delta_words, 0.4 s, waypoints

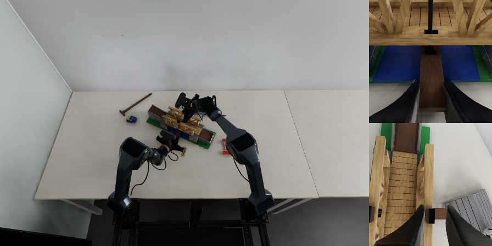R -5 919 658, -41 80 44, 44 -25 86, 23. L -58 1049 556, 39 49 78, 89 1 -45, 23. Camera 1070, -1 85 53, 100 1 0

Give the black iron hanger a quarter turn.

R right 1 down 1 away 1 tipaway 0 open 1 L left 2 up 8 near 2 tipaway 1 close 23
